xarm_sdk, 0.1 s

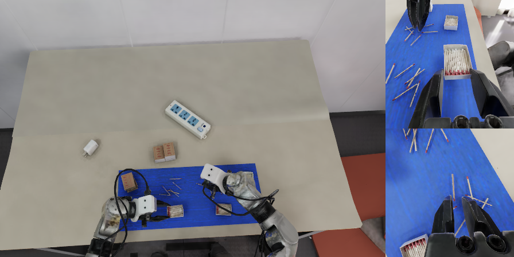R 333 -44 29, 20 51 -83, 92 -38 -1, 12. L 242 91 54, 5 -88 -48, -100 -6 1, 31. Camera 60 19 1020, 44 -1 -90, 0 -100 1
right.set_servo_cartesian([333.5, -44.3, 28.7, -179.4, -33.4, 67.1])
right.set_gripper_position(126)
left.set_servo_cartesian([241.7, 90.5, 54.4, 179.0, -61.6, -85.5])
left.set_gripper_position(327)

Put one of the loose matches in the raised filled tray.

right.set_servo_cartesian([334.2, -42.3, 30.5, -179.8, -33.6, 67.7])
right.set_gripper_position(139)
left.set_servo_cartesian([241.8, 90.7, 54.1, 179.1, -61.6, -85.5])
left.set_gripper_position(312)
